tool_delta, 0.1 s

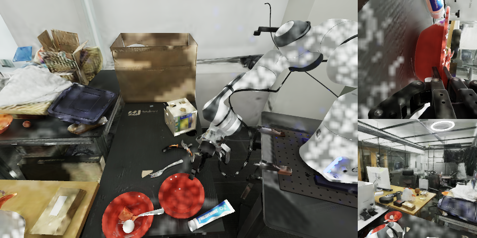R 55 669 441, -50 34 -80, -19 -94 -29, 8. Camera 725, 0 63 78, 100 0 0

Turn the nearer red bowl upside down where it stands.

R501558475488502525492
